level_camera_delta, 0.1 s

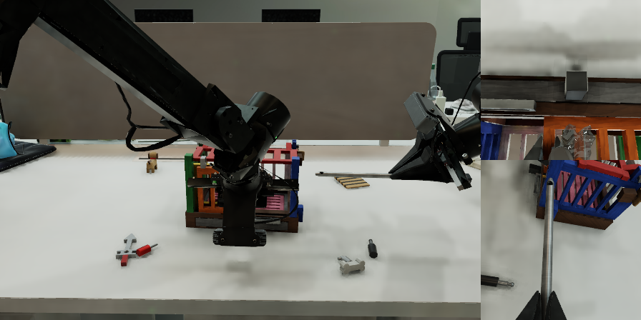R 250 226 602, -78 57 26, 9 -30 95, 8. L 8 287 627, 8 71 70, -99 1 10, 8. Camera 343, 0 32 95, 100 0 0

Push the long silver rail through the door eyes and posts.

R488492506504500503492 L500500500500500500492
